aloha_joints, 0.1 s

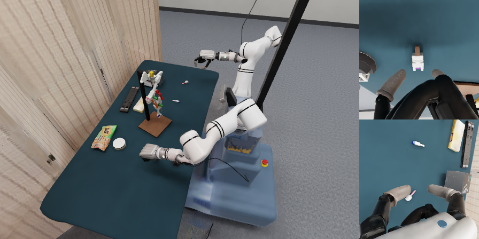R joints 142 71 -124 -105 46 -49 197, 283 -375 238, 48 31 -82, 85 9 53, 28, tips 14 94 120, 4 122 150, -8 77 94, -25 82 78, -43 76 77. L joints -49 -72 6 -95 -134 -55 203, 412 268 65, -8 -50 -86, 98 -18 1, 37, tips 21 92 122, 45 124 143, 34 76 79, 51 74 70, 61 81 51. Camera 133 785 1053, 15 -63 -76, -97 -24 0
[-0.851, -1.255, 0.108, -1.661, -2.332, -0.953, 3.535, 0.37, 0.021, 0.092, 0.122, 0.045, 0.124, 0.143, 0.034, 0.076, 0.079, 0.051, 0.074, 0.070, 0.061, 0.081, 0.051, 2.487, 1.240, -2.157, -1.835, 0.799, -0.850, 3.437, 0.27, 0.014, 0.094, 0.120, 0.004, 0.122, 0.150, -0.008, 0.077, 0.094, -0.025, 0.082, 0.078, -0.043, 0.076, 0.077]

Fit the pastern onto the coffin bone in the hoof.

[-0.837, -1.313, 0.110, -1.605, -2.330, -0.960, 3.536, 0.35, 0.021, 0.092, 0.122, 0.045, 0.124, 0.143, 0.034, 0.076, 0.079, 0.051, 0.074, 0.070, 0.061, 0.081, 0.051, 2.487, 1.240, -2.157, -1.835, 0.799, -0.850, 3.437, 0.34, 0.014, 0.094, 0.120, 0.004, 0.121, 0.150, -0.008, 0.077, 0.094, -0.025, 0.082, 0.078, -0.043, 0.076, 0.077]
